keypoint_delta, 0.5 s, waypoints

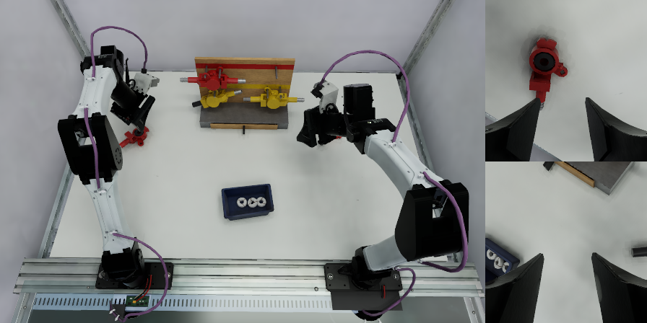R 182 778 538, -58 60 55, 78 23 58, 55. L -334 839 615, 18 97 16, 84 -7 -53, 54. Camera 938, 0 87 50, 100 0 0

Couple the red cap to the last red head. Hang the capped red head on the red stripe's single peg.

R506503527537536512549553451 L469513501456512446468503477
